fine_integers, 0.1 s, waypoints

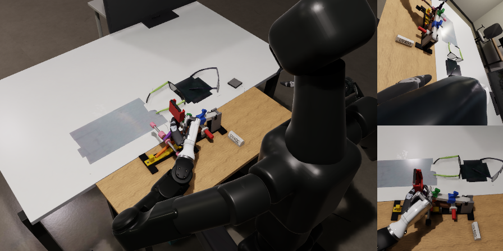R 368 -317 198, 46 75 -47, 74 -3 67, 28, tips -31 84 170, -32 135 177, -33 99 117, -52 101 114, -69 103 109. L 443 93 179, 98 0 19, -2 -100 6, 19, tips -7 90 172, -7 133 184, 6 98 122, 25 101 123, 44 103 122. Camera -267 552 1054, 55 -39 -74, -58 -81 0
36818,-31696,19784,-15442,-21316,-15732,2792,-3070,8405,16997,-3233,13474,17673,-3257,9861,11714,-5153,10063,11362,-6937,10289,10856,44327,9330,17922,19617,575,23887,1890,-731,9004,17240,-657,13254,18354,616,9813,12231,2546,10054,12331,4395,10289,12215

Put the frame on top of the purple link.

36897,-31708,19837,-15450,-21437,-15734,3207,-3068,8547,16967,-3225,13347,17639,-3254,9864,11707,-5153,10063,11362,-6937,10289,10856,44350,9365,17532,19640,565,23827,0,-730,9002,17240,-657,13240,18350,616,9813,12231,2546,10054,12331,4395,10289,12215
